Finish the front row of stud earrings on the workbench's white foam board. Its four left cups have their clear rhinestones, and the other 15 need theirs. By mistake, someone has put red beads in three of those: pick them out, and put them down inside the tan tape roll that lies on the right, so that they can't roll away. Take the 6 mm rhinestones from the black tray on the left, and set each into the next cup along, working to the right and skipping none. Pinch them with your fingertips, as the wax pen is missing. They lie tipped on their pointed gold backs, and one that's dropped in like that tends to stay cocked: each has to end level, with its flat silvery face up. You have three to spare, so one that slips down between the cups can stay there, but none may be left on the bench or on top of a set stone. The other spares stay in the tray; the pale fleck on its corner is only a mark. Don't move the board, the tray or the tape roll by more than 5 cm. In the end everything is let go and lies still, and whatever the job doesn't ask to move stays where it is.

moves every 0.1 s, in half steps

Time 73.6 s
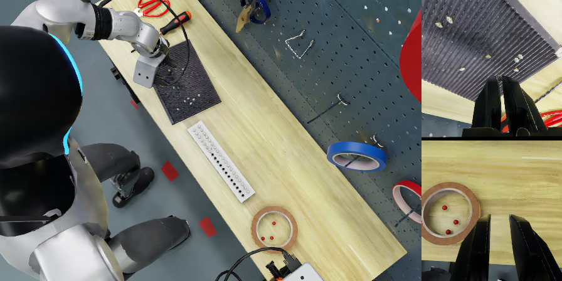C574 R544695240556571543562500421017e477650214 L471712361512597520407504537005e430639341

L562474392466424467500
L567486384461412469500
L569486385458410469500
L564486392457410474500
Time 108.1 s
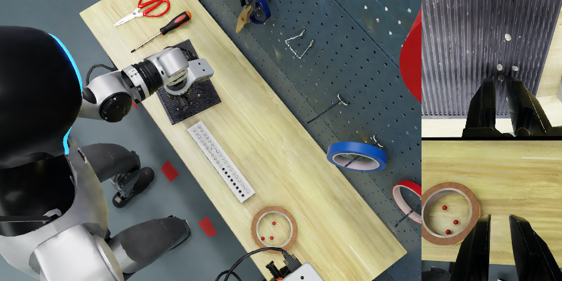C574 R544695240556571543562500421017e477650214 L482718338510599499552494415009e452654314

L500500500499498497495
L500500500500500500495
L501500498
hold
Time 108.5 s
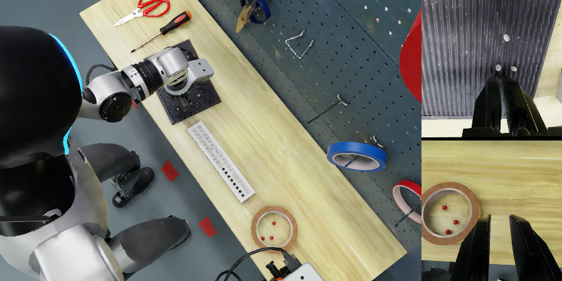C574 R544695240556571543562500421017e477650214 L482718338510599498552493415005e452654314

hold
L499500502501500498507
L499486502
L499472502
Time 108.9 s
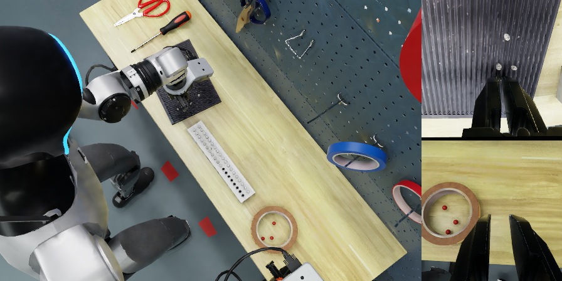C574 R544695240556571543562500421017e477650214 L482717337511599498552492415005e451655314

L514452478498516492500
L526440455496534483500
L546454418497558470500
L565474390497576456500
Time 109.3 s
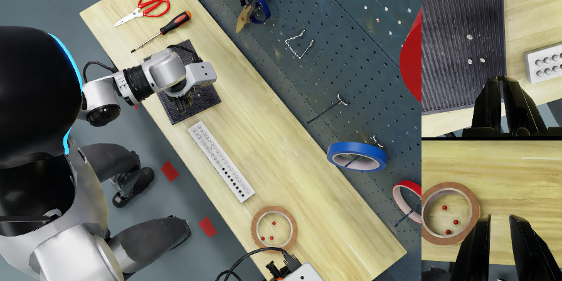C574 R544695240556571543562500421017e477650214 L486710329521597493532486406005e446658313

L573492374499584445500
L581492369500586439500
L582490367508582434500e466520444
L581488369511578432500e472514450
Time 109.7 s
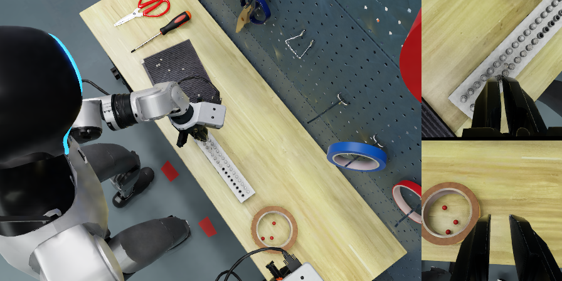C574 R544695240556571543562500421017e477650214 L498710307546585476478484404005e439663306

Re500500500 L556488417511550452500e484508473
L543494442511538462500
L535502439508532468500
L524514449506524475500
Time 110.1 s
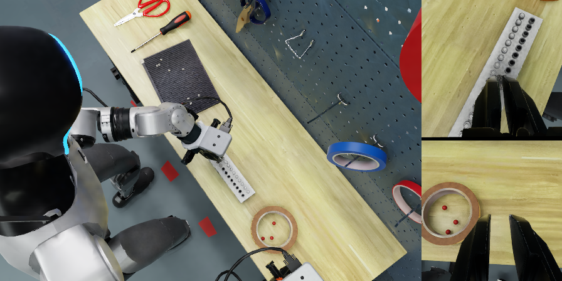C574 R544695240556571543562500421017e477650214 L506710297558576470453500412005e437664303

L512522470500512488500
L502516485
L502508489
L504498490
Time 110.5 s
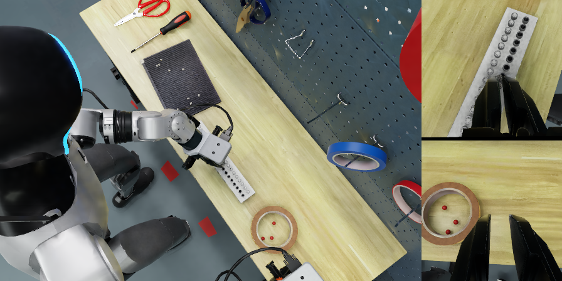C574 R544695240556571543562500421017e477650214 L507713295559575468450503414005e437663303

L504498490
L504496490
L502496492
L501498494
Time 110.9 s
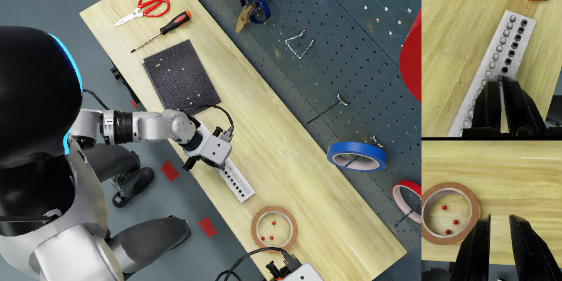C574 R544695240556571543562500421017e477650214 L507712294559574468450502413005e437663303

L500498496
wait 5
L500506500
L499512502
L499518502
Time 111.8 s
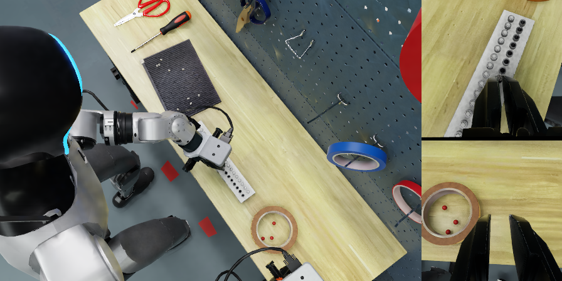C574 R544695240556571543562500421017e477650214 L507713293559574467450501413005e437663302

L500512500
L501506503
hold
hold
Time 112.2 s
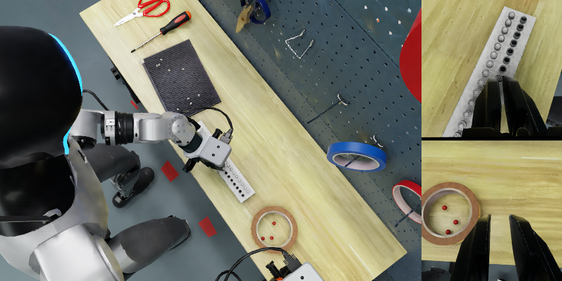C574 R544695240556571543562500421017e477650214 L507714293559574467450501413005e437663302

L501502503503500499514
L502502501501500498506
hold
hold
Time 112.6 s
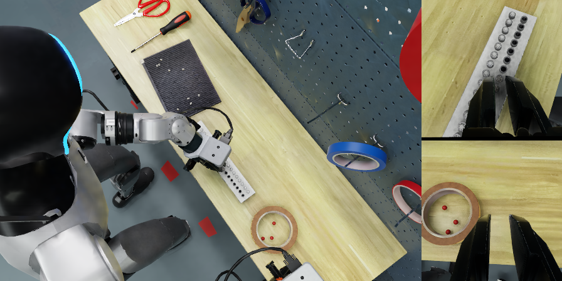C574 R544695240556571543562500421017e477650214 L507714293559573467450502413011e437663302

hold
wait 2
L499486502
L499472502
L494466510515516498500
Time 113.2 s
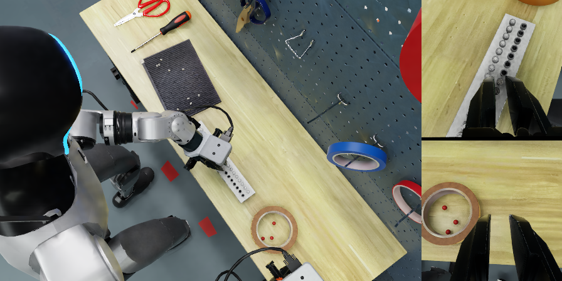C574 R544695240556571543562500421017e476650214 L508711293560573467450502413011e436663303

L488474523531532496500
L480486537553556490500
L477492545565572486500
L477494545569584484500
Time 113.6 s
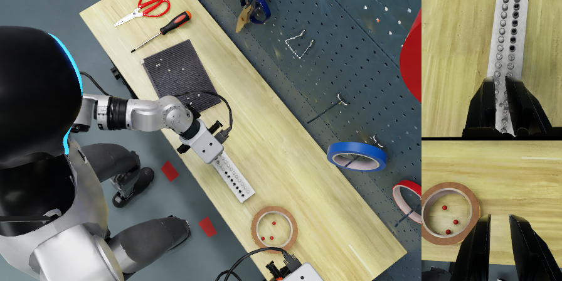C574 R544695240556571543562500421017e476650214 L504709300555578471430524433011e434663311

L477496542567588487500
L475498544566590489500
L473500547564592492500
L472502549561594496500
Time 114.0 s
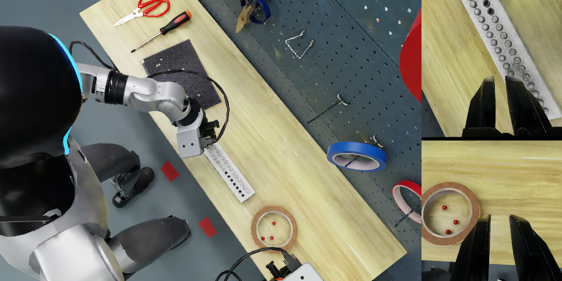C574 R544695240556571543562500421017e476650214 L500708309545586476412547501011e434657325

L470506549560594497500
L470506552556594497500
L469506551554596500500
L466506559553598505500
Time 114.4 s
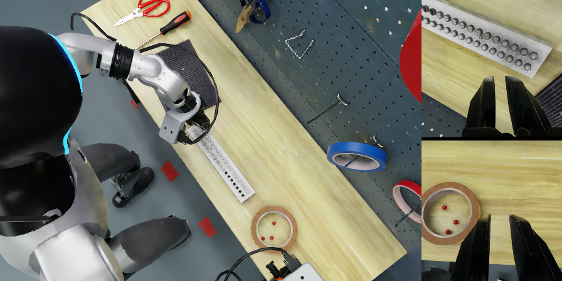C574 R544695240556571543562500421017e476650214 L496708317536592482433538564011e438648334

L467506562551598505500
L462510566549598509500
L461510567548596511500
L463508571545598511500
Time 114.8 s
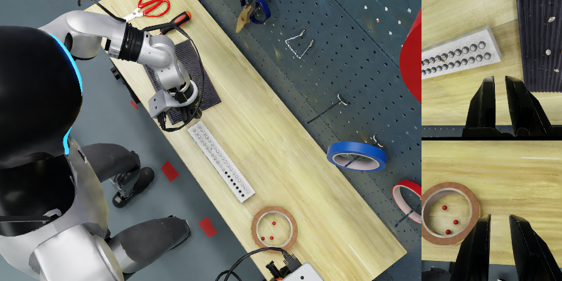C574 R544695240556571543562500421017e476650214 L491708326525596488485516598011e444640338

L464506574544598513500
L473520563536584510500
L480538556528570508500
L492540540517538503500
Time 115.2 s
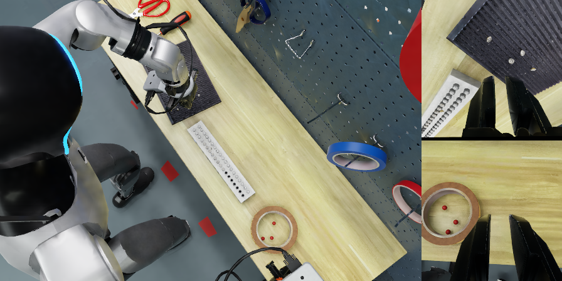C574 R544695240556571543562500421017e476650214 L486713333515599495534500594011e448635338

L496534533512516500500
L501516522507502497500
L506504520505498496500
L510496518505498496500
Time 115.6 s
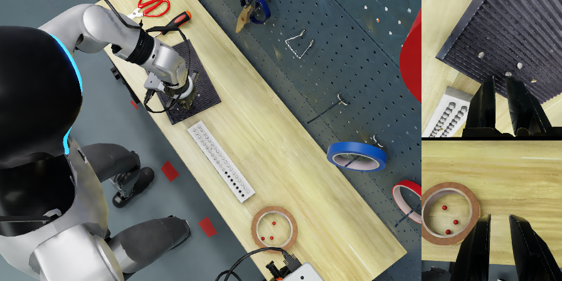C574 R544695240556571543562500421017e476650214 L485717334514599496538499592011e450636337

L507496519505498496500
L509496515
L509494515
L507494516
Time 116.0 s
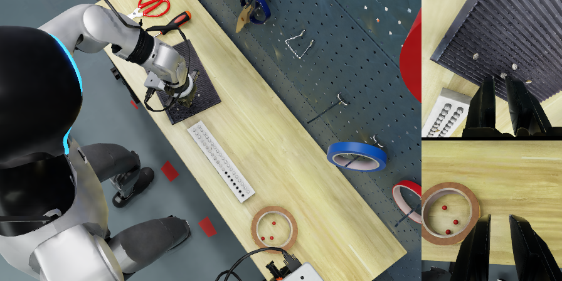C574 R544695240556571543562500421017e476650214 L485717335514599497538497592011e450636337

L506496509
L505496508
L504498505
hold
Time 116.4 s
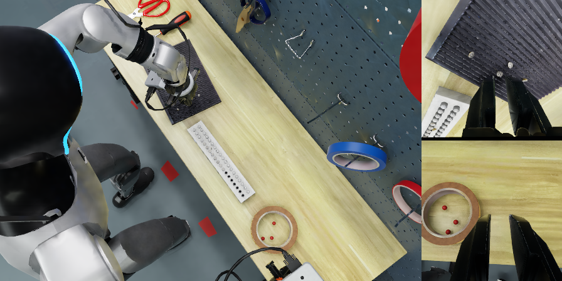C574 R544695240556571543562500421017e476650214 L486716336515599498538496593011e450636337

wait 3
L500506500
L500512500
L500516500
L495514497
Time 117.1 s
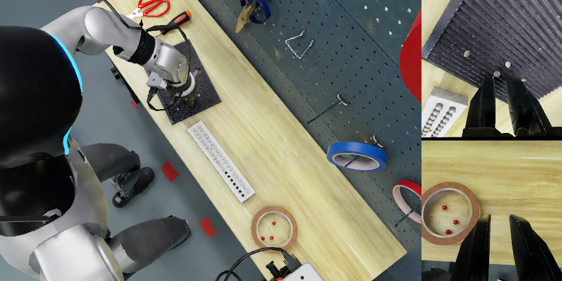C574 R544695240556571543562500421017e476650214 L487717336516599498537496593011e450636336

L495508497
L492506498
L492504498
L495504497
L495504497
L494504499
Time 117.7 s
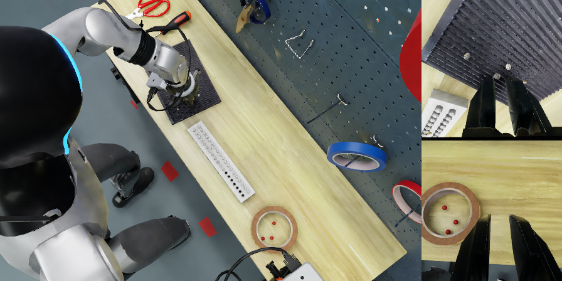C574 R544695240556571543562500421017e476650214 L487718336516599498537496593011e450637336

L497504498
hold
hold
hold
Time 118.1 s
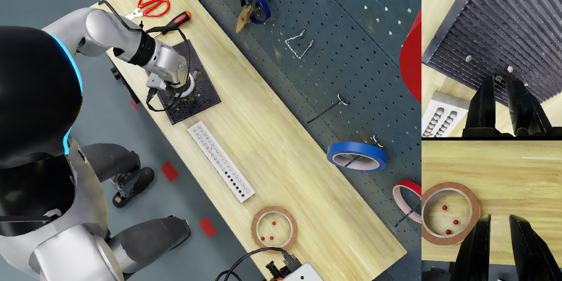C574 R544695240556571543562500421017e476650214 L486718336516599498538496593011e450637336

hold
L500500500500500500495
L500500500500500500495
L500500500500500500495
hold
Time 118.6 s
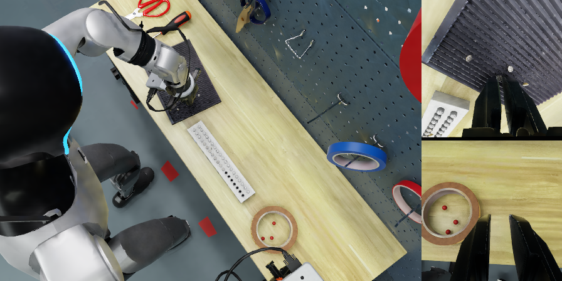C574 R544695240556571543562500421017e476650214 L486718336516599498538496593005e450637336

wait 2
L500500500500500500507
L500486500
L500472500
L500450500494478499500
L501440494486456496500
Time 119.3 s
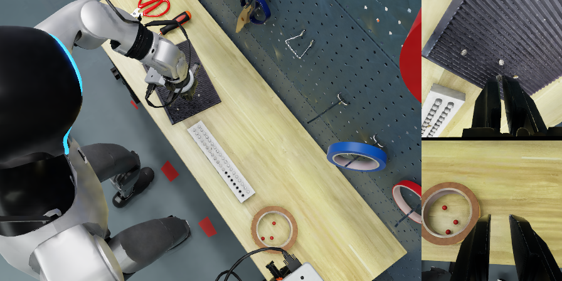C574 R544695240556571543562500421017e476650214 L486713338516599500532495594005e449634338

L500456488474426496500e480476521
L505478484468408494500e478496512
L508490486464396494500
L508492491462392493500
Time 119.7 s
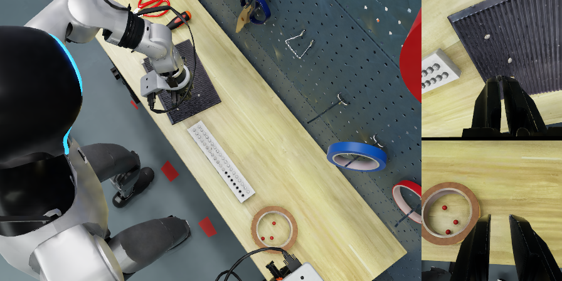C574 R544695240556571543562500421017e476650214 L485710336519598494482510598005e444633340

L512488491459392494500
L514488492458394495500
L518486494455394496500
L515488495454394498500
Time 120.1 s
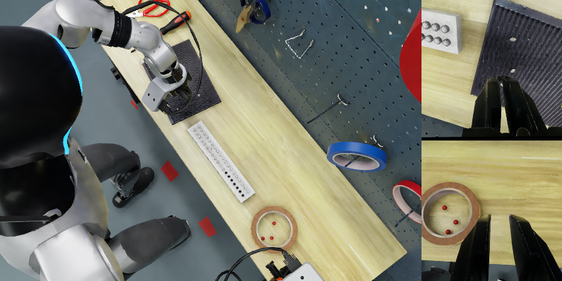C574 R544695240556571543562500421017e476650214 L485711336525596487429527565005e438638341

L518486494453394499500
L519484495453394499500
L515484495450396502500
L514484497449396504500
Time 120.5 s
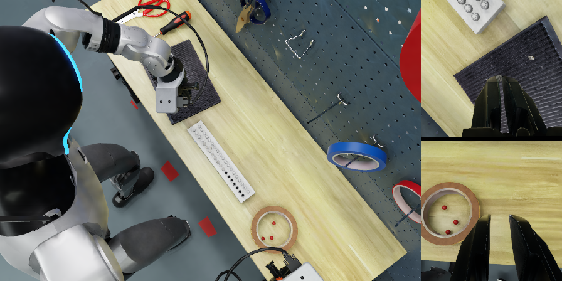C574 R544695240556571543562500421017e476650214 L486711335532593482407534512005e433641340

L514486497446398507500
L514484497446398507500e476526485
L511488493443400509500e480528483
L512486491441402508500
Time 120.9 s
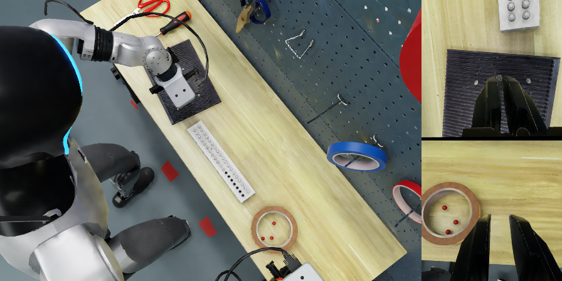C574 R544695240556571543562500421017e476650214 L486711335539589477421519441005e428646337

L514484497450418509500
L510486492455434508500
L521488470473462502500
L531490446484482499500
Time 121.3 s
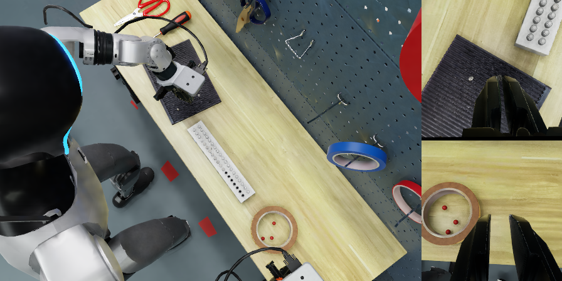C574 R544695240556571543562500421017e476650214 L488710333543586474447502415005e429649335

L546490411492496498500
L554490393
L560490372
L558492376
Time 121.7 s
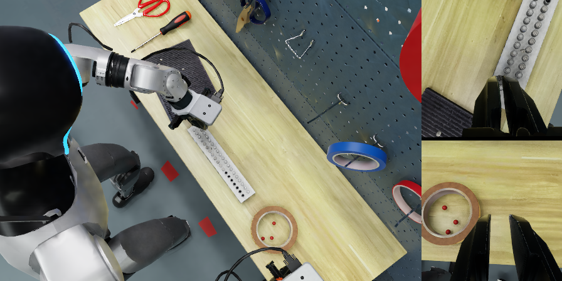C574 R544695240556571543562500421017e476650214 L498710314545585473448500415005e436653329

L555494384
L552496384
L543500404
L533506424
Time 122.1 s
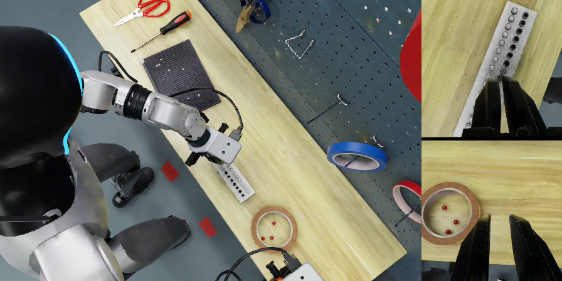C574 R544695240556571543562500421017e476650214 L507709295544585473448500415005e446656318

L519516462
L510520476
L504514493
L506502487
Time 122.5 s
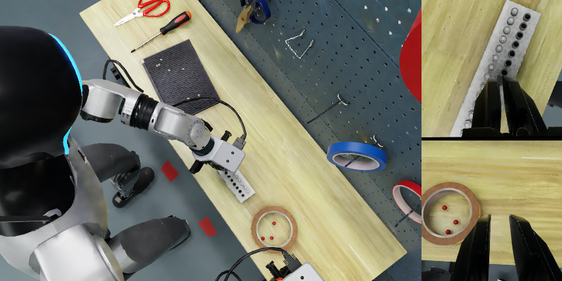C574 R544695240556571543562500421017e476650214 L508713293544586475449501414005e449656314

L504494486
L505492484
L505492484
L505492484
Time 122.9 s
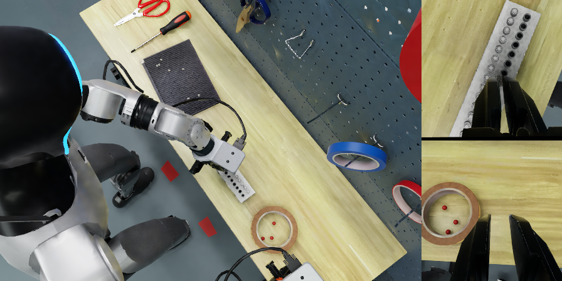C574 R544695240556571543562500421017e476650214 L508713293544586475449501414005e449656314

L503492488
L502494489
L500496493
hold
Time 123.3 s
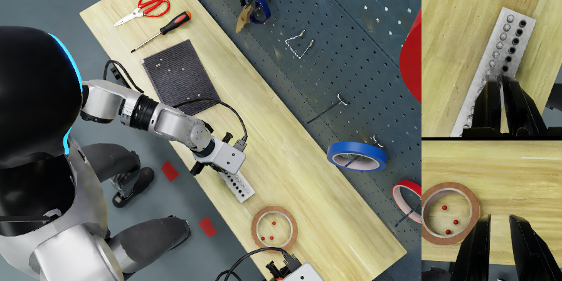C574 R544695240556571543562500421017e476650214 L509712292545585473448501415005e449656314

hold
hold
hold
L497504498
L496506495
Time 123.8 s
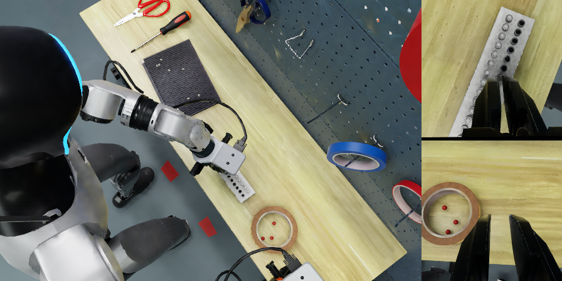C574 R544695240556571543562500421017e476650214 L508713291544585473448500415005e449656314

L499510497
L503514499
L503512502
L503506502
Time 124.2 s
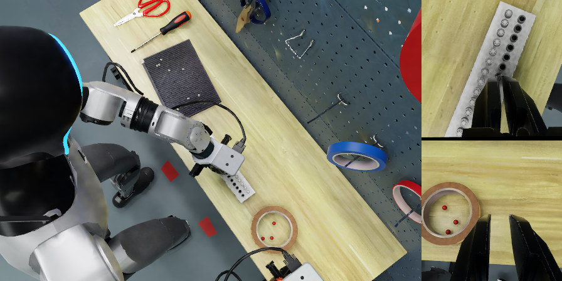C574 R544695240556571543562500421017e476650214 L508715291544586473448500414005e449657313

hold
hold
hold
hold
hold
